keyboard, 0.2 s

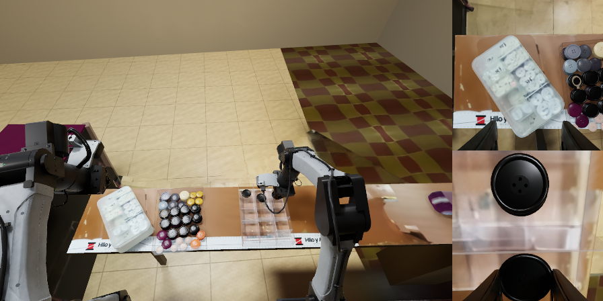R 212 776 444, -12 99 1, -3 -2 100, 35. L -337 511 322, -2 89 46, 100 1 3, 43. Camera 815, 1 76 65, 100 -1 0

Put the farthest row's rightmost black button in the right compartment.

R> r1 x3 L> x1
